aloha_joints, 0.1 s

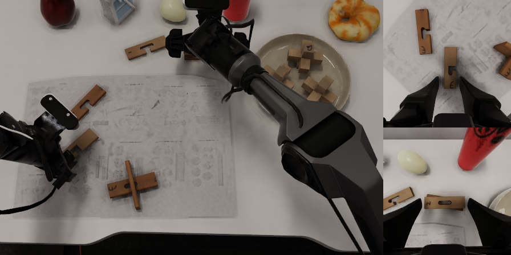R joints 39 147 -127 -25 51 51, 507 7 43, 50 0 -87, -1 -100 -1, 98. L joints -1 95 -31 -33 20 74, 260 277 22, 19 -18 -96, -65 -76 1, 42. Camera -1 26 859, 37 0 -93, 4 -100 1
[-0.013, 1.659, -0.543, -0.577, 0.343, 1.286, 0.42, 0.683, 2.573, -2.218, -0.431, 0.884, 0.888, 0.98]

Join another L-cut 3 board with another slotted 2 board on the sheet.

[-0.024, 1.680, -0.541, -0.621, 0.324, 1.324, 0.42, 0.680, 2.600, -2.248, -0.429, 0.886, 0.873, 0.99]
